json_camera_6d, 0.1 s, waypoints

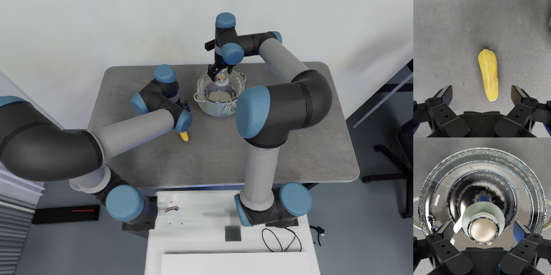R 72 -299 1079, 0 48 88, 84 -48 25, 85. L -148 -92 1045, 1 48 88, 97 -23 12, 85. Camera 998, -1 -48 -88
{"right": {"position": [0.072, -0.299, 1.079], "rotation": [-0.542, -0.738, 0.402, 0.841, -0.478, 0.255], "gripper": 0.085}, "left": {"position": [-0.148, -0.092, 1.045], "rotation": [-0.258, -0.848, 0.463, 0.966, -0.229, 0.118], "gripper": 0.085}}

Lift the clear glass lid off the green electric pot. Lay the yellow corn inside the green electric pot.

{"right": {"position": [0.072, -0.300, 1.078], "rotation": [-0.548, -0.733, 0.404, 0.837, -0.483, 0.259], "gripper": 0.085}, "left": {"position": [-0.126, -0.076, 1.074], "rotation": [-0.412, -0.799, 0.438, 0.911, -0.365, 0.192], "gripper": 0.085}}
